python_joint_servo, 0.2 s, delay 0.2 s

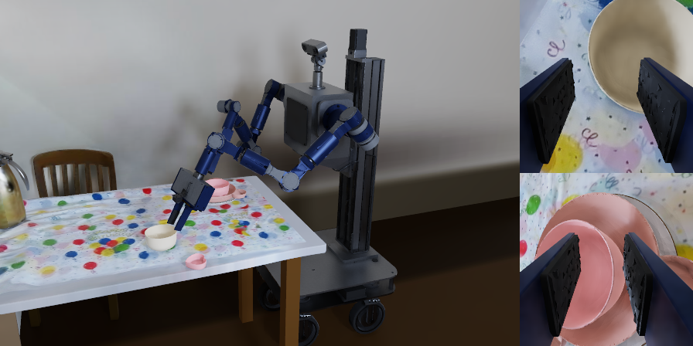R joints -64 99 70 -121 15 108 39, 505 -58 114, 50 43 -75, 0 -87 -50, 26. L joints -140 -86 118 -74 -10 92 -45, 733 363 92, 49 6 -87, 32 -94 12, 39. Torso joints 385. Base. Camera 974 1885 825, -31 -89 -34, -94 33 0
right.servo_j([-1.114, 1.719, 1.229, -2.114, 0.253, 1.888, 0.685])
right.gripper.move(0.026)
left.servo_j([-2.444, -1.498, 2.052, -1.294, -0.171, 1.609, -0.785])
left.gripper.move(0.039)
torso.move(0.385)
base.move(0.000, 0.000, 0.000)

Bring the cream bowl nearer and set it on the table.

right.servo_j([-1.112, 1.720, 1.230, -2.114, 0.253, 1.890, 0.685])
left.servo_j([-2.459, -1.504, 2.023, -1.210, -0.140, 1.556, -0.760])
left.gripper.move(0.040)
